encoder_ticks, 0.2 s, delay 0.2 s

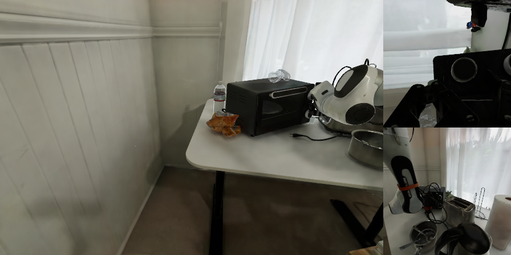R joints -22 26 29 -141 -153 105 73, 631 -19 159, 92 -35 -14, -12 6 -99, 68. Camera -93 667 416, 88 -15 -45, -17 -98 -1
1794,2349,2375,448,305,3244,2876,68

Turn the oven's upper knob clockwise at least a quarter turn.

1792,2352,2375,456,302,3262,2880,68
